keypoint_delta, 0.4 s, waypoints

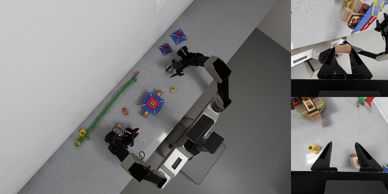R 171 1184 379, -70 64 -31, -41 -1 91, 56. L -56 1133 -31, 58 65 49, 6 -63 77, 31. Camera 1303, 0 99 17, 100 0 0

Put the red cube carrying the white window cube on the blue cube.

R513545600541501474513502446 L500500500498520476502480524
